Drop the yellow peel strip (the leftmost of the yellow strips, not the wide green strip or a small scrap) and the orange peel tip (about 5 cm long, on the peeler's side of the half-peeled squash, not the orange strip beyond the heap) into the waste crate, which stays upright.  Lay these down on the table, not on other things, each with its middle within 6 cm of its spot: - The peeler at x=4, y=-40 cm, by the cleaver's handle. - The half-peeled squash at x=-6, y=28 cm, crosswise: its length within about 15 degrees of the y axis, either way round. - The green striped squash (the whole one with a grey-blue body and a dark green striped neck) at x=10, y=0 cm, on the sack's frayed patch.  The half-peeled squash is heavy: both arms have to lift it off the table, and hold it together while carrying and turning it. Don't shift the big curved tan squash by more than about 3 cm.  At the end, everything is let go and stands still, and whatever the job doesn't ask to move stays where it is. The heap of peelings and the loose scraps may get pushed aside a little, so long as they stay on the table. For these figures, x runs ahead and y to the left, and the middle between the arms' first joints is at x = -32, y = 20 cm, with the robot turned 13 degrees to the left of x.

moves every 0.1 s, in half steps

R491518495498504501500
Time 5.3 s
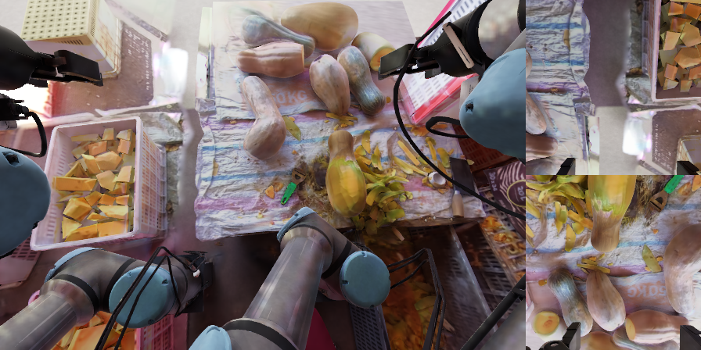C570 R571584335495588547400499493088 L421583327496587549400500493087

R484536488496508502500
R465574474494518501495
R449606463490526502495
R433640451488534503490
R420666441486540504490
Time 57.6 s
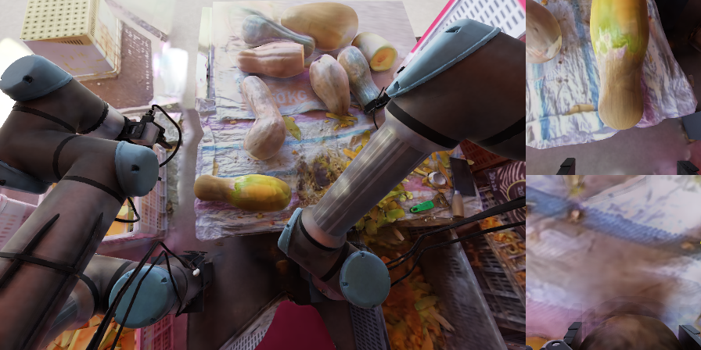C570 R623695394493598516407500463086 L440643310526597496483500401088

R501494502500500500460
R499496503500500500460
R499496503500500500460
R499496503
R499496503
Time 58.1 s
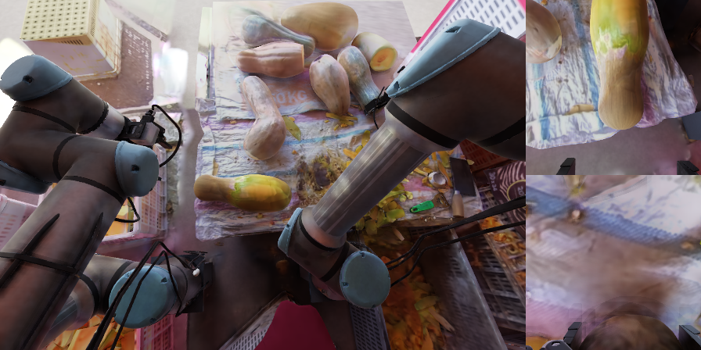C570 R623695394493598516407500463086 L440643310526597496483500401088

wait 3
R501492502499500498490
R501486502497500497490
R507478501491496495490
R514470498489494494490
R530464493484488494490
R545460487483484492490
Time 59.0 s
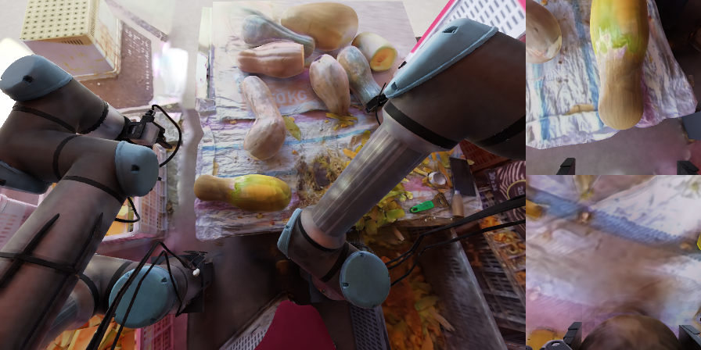C570 R624692394495599511408500461086 L440643310526597496483500401088

R560462473483480492490
R572464464483478492490
R574472450489482494490
R569480439491488495490
R555486426495496498490
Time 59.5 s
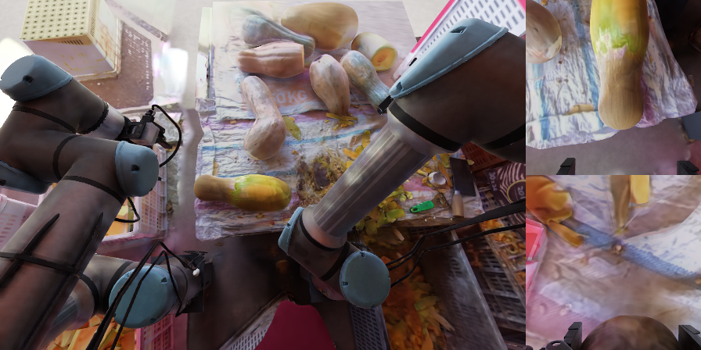C570 R633687389497600504412500452086 L440643310526597496483500401088

R541492414497504499490
R523498403497514499490
R507498396500520500490
R494500391500526500490
R480500389500532500460
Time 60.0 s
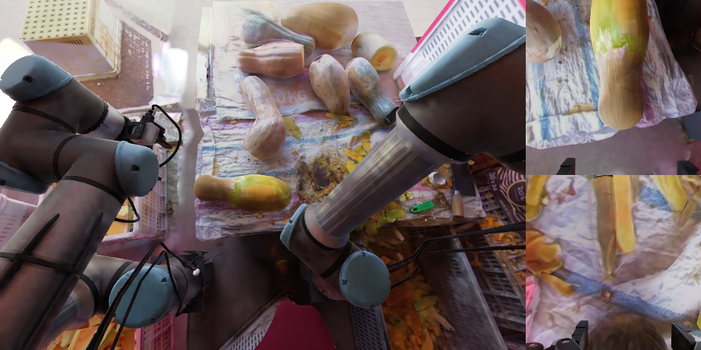C570 R636686375498600503409500458073 L440643310526597496483500401088

R467502386500534500460
R500500500500500500460
R500500500500500500460
R506500519500494500460
R503504512500496500460
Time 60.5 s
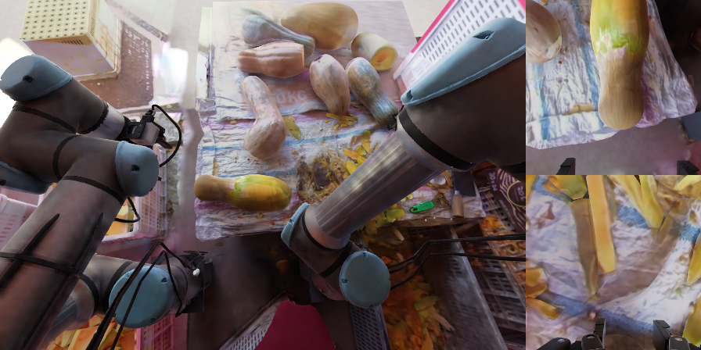C570 R635686370498600504407500463039 L440643310526597496483500401088

R501504502500498500460
R500504500500500500470
R499504498500500500480
R499504498498500501486
R499504498498500501492
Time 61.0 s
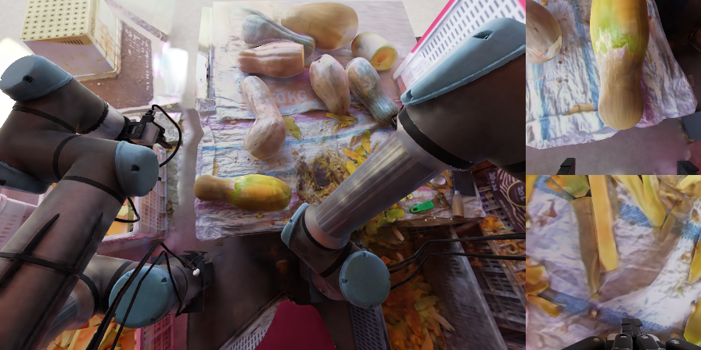C570 R635686370498600504407500463001 L440643310526597496483500401088

R499504498
hold
hold
hold
hold
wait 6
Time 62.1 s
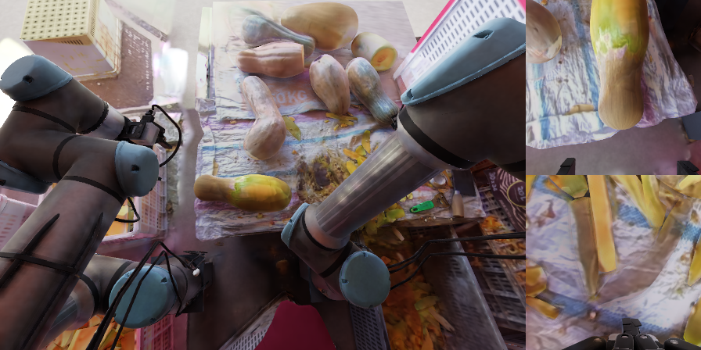C570 R635686370498600503407499463000 L440643310526597496483500401088

R501490502503498501526
R501480502505496502526
R502470504508494503540
R504464505510494502540
R506466508511492504540
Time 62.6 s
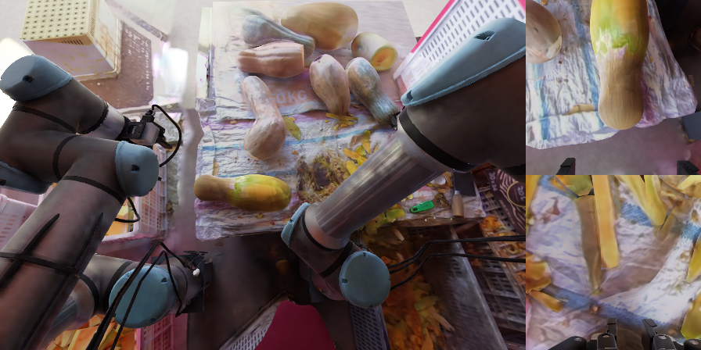C570 R635683370497600506408500461031 L440643310526597496483500401088

R508468514513490505540
R511476521513490505540
R515482528516490506540
R517488534516490506539
R518492536516490506526
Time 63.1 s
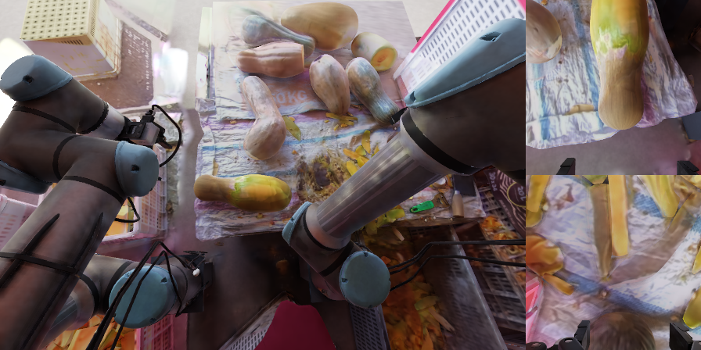C570 R637680374494599513410500456076 L440643310526597496483500401088

R514498527511492504514
R512500517508494503508
R508500509
R506500504
R503500503
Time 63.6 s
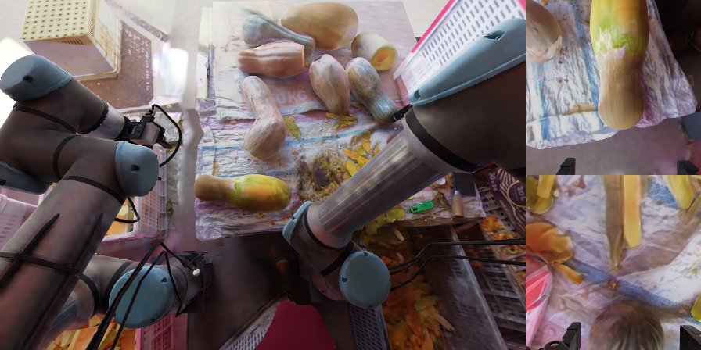C570 R638679377492598516412501453087 L440643310526597496483500401088

hold
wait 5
R498516501
R497532503
R495546504
R493558505
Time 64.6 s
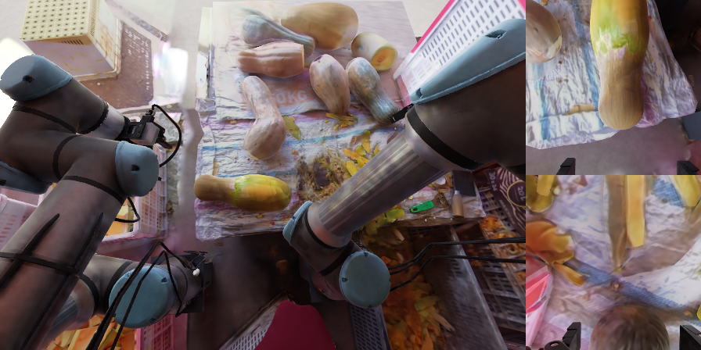C570 R639682377492598517412501453087 L440643310526597496483500401088

R492562506
R492564506
R492566506
R490566507
R489554509
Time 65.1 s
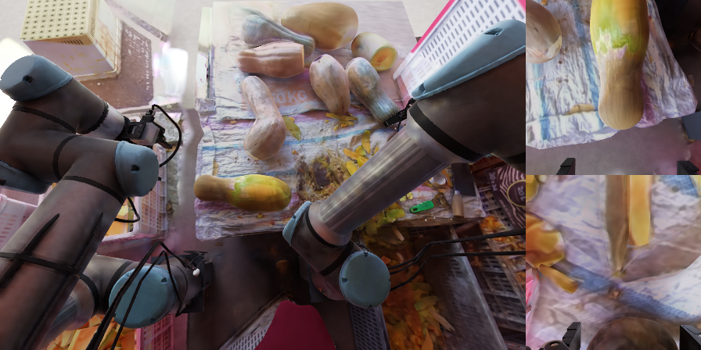C570 R638692378492598517412501453087 L440643310526597496483500401088

R489542514
R488524516
R487512519
R489504516
R491500510
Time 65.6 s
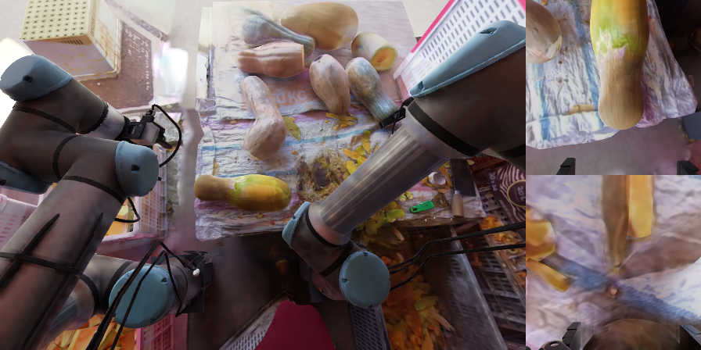C570 R636696380492598517412500453087 L440643310526597496483500401088

R495498509
R496496506
R497496503500500500460
R496496502500500500460
R498496501500500500460
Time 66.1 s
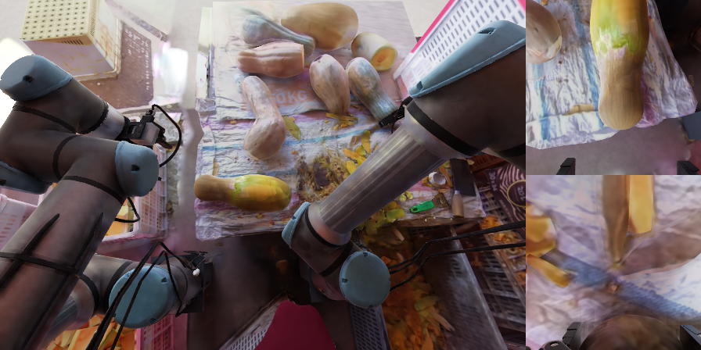C570 R636695381492598517412500453087 L440643310526597496483500401088

R498494501
R498494501500500500460
R498494501500500500460
R498494501500500500460
R499494503
R499496503
R499496503
R499496503
R499496503
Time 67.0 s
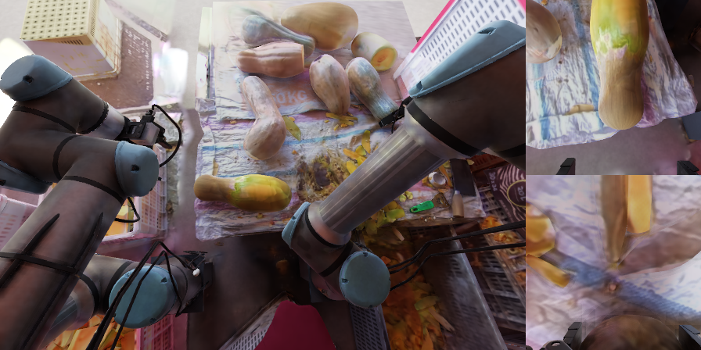C570 R636695381492598516411500453086 L440643310526597496483500401088

hold
hold
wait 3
R500496500497500499490
R500490500495500498490
R499482492489502496490
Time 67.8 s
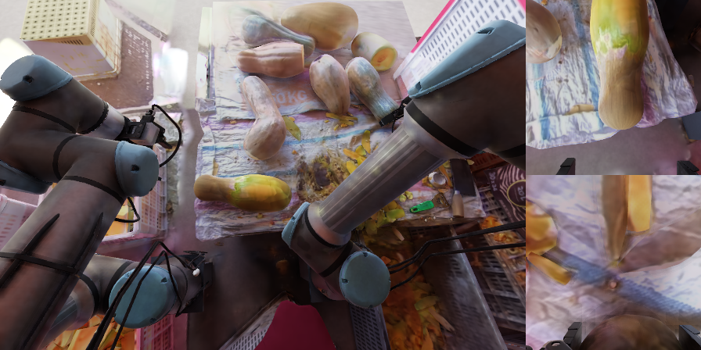C570 R636694381492598516412500453086 L440643310526597496483500401088

R498474481487504495490
R498468460484508494490
R497464438483514492490
R495466419483518492490
R492470407484520494490
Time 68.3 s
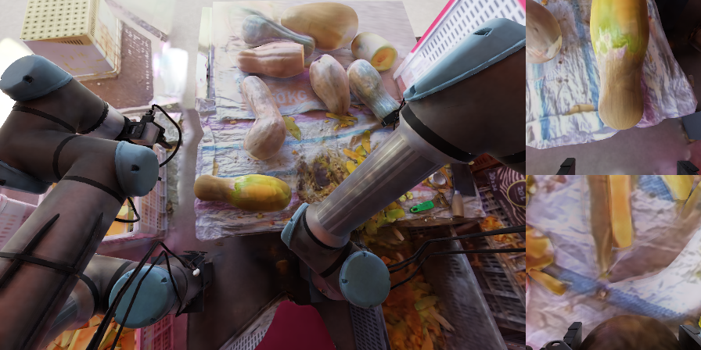C570 R635689375496600509409500458086 L440643310526597496483500401088

R489478400487522495490
R488486394490524498490
R483494392493526499490
R478498390496528500490
R467500390497532499490
